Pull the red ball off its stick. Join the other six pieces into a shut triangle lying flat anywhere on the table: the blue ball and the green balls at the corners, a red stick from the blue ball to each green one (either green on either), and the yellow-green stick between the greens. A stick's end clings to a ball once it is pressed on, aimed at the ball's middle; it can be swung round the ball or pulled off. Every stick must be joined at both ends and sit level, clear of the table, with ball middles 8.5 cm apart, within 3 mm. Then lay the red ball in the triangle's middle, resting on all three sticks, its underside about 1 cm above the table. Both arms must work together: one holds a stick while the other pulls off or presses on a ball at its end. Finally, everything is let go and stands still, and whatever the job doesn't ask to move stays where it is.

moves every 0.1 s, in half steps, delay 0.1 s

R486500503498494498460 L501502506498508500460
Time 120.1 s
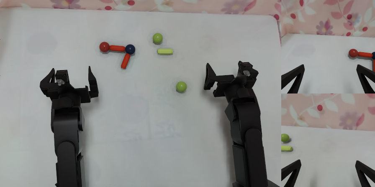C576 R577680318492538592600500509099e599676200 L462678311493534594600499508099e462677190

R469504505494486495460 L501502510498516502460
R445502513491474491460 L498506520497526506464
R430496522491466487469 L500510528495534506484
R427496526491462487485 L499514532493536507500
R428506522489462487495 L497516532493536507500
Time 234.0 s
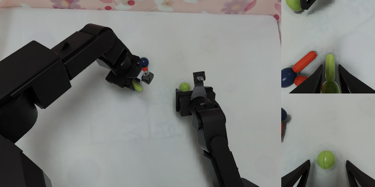C576 R551695302488574566599501517065e591678202 L510695303543587475449500414029e442615276

R499514510 L513514493
R497510506 L511514491e512498505
R498506502 L507510493e510494505
L503502494
L506492505
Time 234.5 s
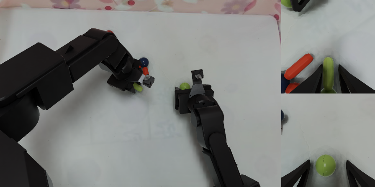C576 R551697303489574566599500517065e592678204 L510699302542587474449499414029e444616277

L508490505
L508492503
L508494503
L506496501
L504498500
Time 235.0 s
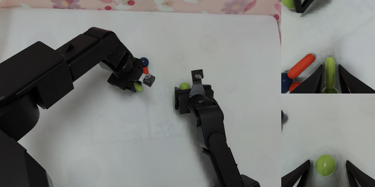C576 R551697303489574566599500517065e592678204 L511698302542587474448499414029e444615277

hold
hold
R500500500500502500492 L500498500500500500492
R500500500500502500492 L500500500500500500492
R500500500500500500484 L500500500500500500484
R498500500500500500484 L500500500500500500486
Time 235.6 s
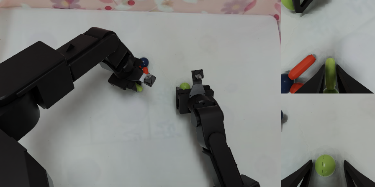C576 R551698303489574566599500517054e592678204 L511698302542587474448499414020e444615277

R500500500500500500484 L500500500500500500488
R500500500500500500484 L500500500500500500489
R500500500500500500484 L500500500500500500493
R498500498500500500484 L500500500500500500493
R500500500500500500492 L500500500500500500493
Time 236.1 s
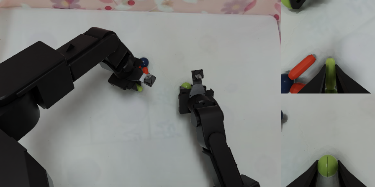C576 R551698303489574566599500517033e592678204 L511698302542587474448499414017e444615277

R498500498500500500492
R500500500500500500492
hold
L500490500498500496490
L500480500497500494490
R490480495504496500490 L496484502495500492490
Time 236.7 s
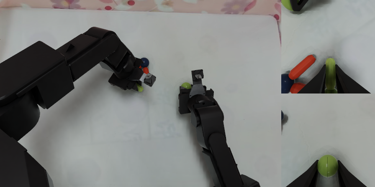C576 R551698303489574566599500517033e592678204 L512697302543586473448499414017e444615277

R481460490508490503490 L496492502493500487490
R458444478516478505490 L488504505
R442434471523472508490 L488506505
R430476452521468508490 L488504503
R429514445520468506490 L490504503
